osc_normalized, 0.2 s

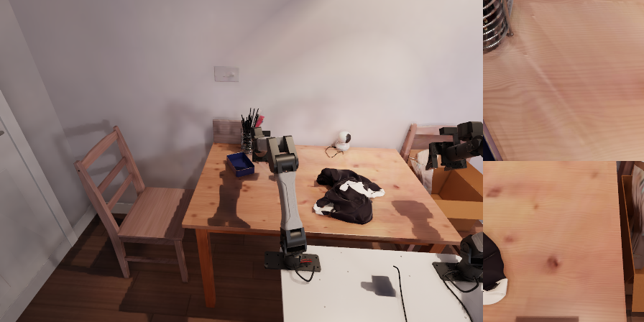R 335 -299 232, 72 2 -69, 3 -100 0, 74. L 545 419 86, 74 -13 -66, -11 -99 8, 40. Camera -601 446 852, 83 6 -55, 7 -100 0

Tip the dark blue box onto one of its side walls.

[0.000, 0.000, 0.000, 0.000, 0.000, 0.000, -1.00, 0.018, 0.059, -0.030, 0.013, 0.056, 0.219, -0.08]
